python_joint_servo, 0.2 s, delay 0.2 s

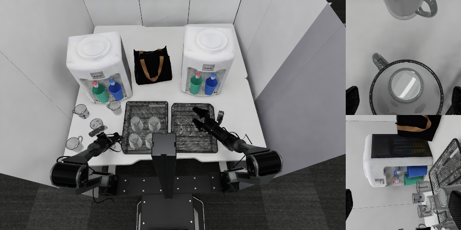R joints 10 78 -15 -41 -57 110, 291 -138 234, 72 68 -13, -11 -7 -99, 99. L joints -8 74 -18 42 26 -78, 208 339 77, 33 23 -92, 54 -84 -2, 99. Camera -162 -4 1091, 47 -2 -88, -3 -100 1
right.servo_j([0.169, 1.366, -0.264, -0.711, -0.999, 1.918])
right.gripper.move(0.099)
left.servo_j([-0.136, 1.283, -0.314, 0.741, 0.448, -1.355])
left.gripper.move(0.099)

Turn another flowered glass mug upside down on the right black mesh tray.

right.gripper.move(0.100)
left.servo_j([-0.108, 1.378, -0.289, 0.960, 0.346, -1.569])
left.gripper.move(0.100)
